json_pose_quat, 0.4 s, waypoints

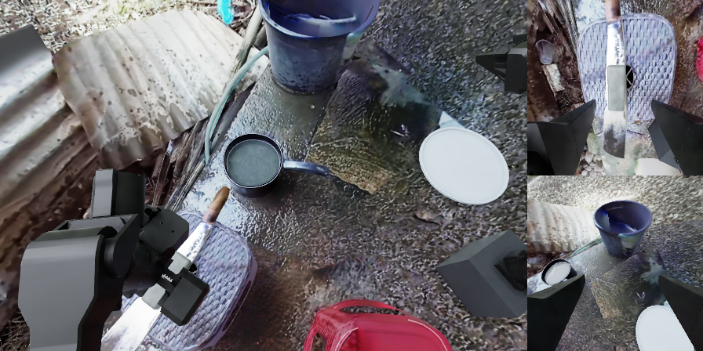R 351 -400 294, 79 2 -62, 1 -100 -2, 86. L 352 246 134, 9 -1 -100, -89 -45 -8, 66. Camera 214 128 646, 36 -21 -91, -50 -86 0
{"right": {"position": [0.351, -0.400, 0.294], "rotation": [0.009, -0.900, 0.001, -0.436], "gripper": 0.086}, "left": {"position": [0.352, 0.246, 0.134], "rotation": [0.020, -0.850, 0.524, -0.041], "gripper": 0.066}}

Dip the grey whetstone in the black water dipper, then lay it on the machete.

{"left": {"position": [0.349, 0.246, 0.139], "rotation": [0.020, -0.851, 0.524, -0.042], "gripper": 0.065}}
